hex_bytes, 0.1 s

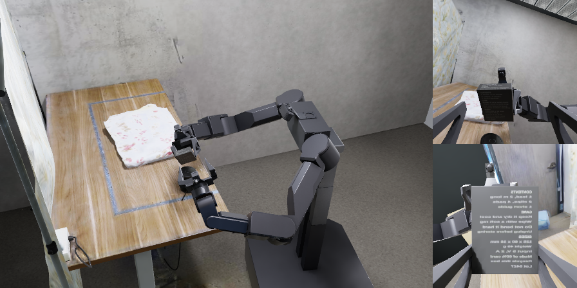R -122 1023 1398, 14 7 -99, -94 31 -12, 69. L -89 975 1281, -32 -42 85, 94 -27 21, 99. Base. Camera 1263, 0 56 83, 100 0 0

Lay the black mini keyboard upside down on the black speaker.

7B882A76D78D7327F05F780D80A7A581676C81E003800800804
